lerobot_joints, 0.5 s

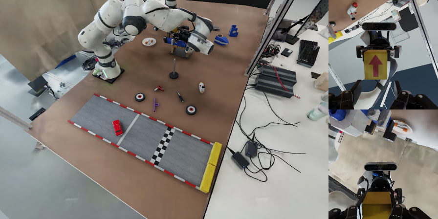R joints 6 51 24 -79 44 65 23, 358 -114 269, -94 34 -3, -30 -86 -42, 45. L joints -59 26 -27 -120 121 96 62, 307 -112 313, 94 -34 6, 29 87 41, 60. Camera 846 -1128 869, -28 48 -83, 87 49 -2
{"right_j1.pos": 6.3, "right_j2.pos": 51.4, "right_j3.pos": 24.2, "right_j4.pos": -79.2, "right_j5.pos": 44.2, "right_j6.pos": 64.9, "right_j7.pos": 23.4, "right_grip.pos": 51, "left_j1.pos": -58.9, "left_j2.pos": 25.7, "left_j3.pos": -27.1, "left_j4.pos": -119.6, "left_j5.pos": 120.7, "left_j6.pos": 95.6, "left_j7.pos": 61.9, "left_grip.pos": 68}

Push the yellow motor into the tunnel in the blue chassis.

{"right_j1.pos": 6.3, "right_j2.pos": 50.9, "right_j3.pos": 24.1, "right_j4.pos": -79.9, "right_j5.pos": 44.2, "right_j6.pos": 65.1, "right_j7.pos": 23.1, "right_grip.pos": 6, "left_j1.pos": -57.1, "left_j2.pos": 27.3, "left_j3.pos": -26.0, "left_j4.pos": -116.3, "left_j5.pos": 122.7, "left_j6.pos": 99.7, "left_j7.pos": 63.3, "left_grip.pos": 68}
